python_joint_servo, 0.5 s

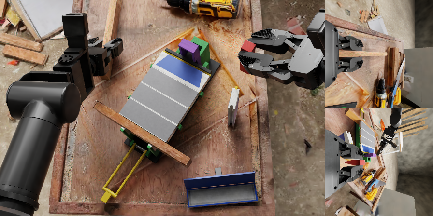R joints -13 -77 46 -114 -59 -2 1, 469 -218 163, 70 57 -42, 63 -77 0, 22. L joints -50 12 -49 -49 42 30 2, 688 80 30, 69 -29 -66, -38 -92 0, 21. Camera 141 -52 849, 36 5 -93, -29 -94 -17
right.servo_j([-0.230, -1.346, 0.802, -1.998, -1.038, -0.038, 0.019])
right.gripper.move(0.022)
left.servo_j([-0.870, 0.217, -0.851, -0.849, 0.727, 0.518, 0.036])
left.gripper.move(0.021)

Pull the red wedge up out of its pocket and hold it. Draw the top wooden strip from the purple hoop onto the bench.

right.gripper.move(0.006)
left.servo_j([-0.867, 0.220, -0.851, -0.851, 0.728, 0.516, 0.036])
left.gripper.move(0.036)
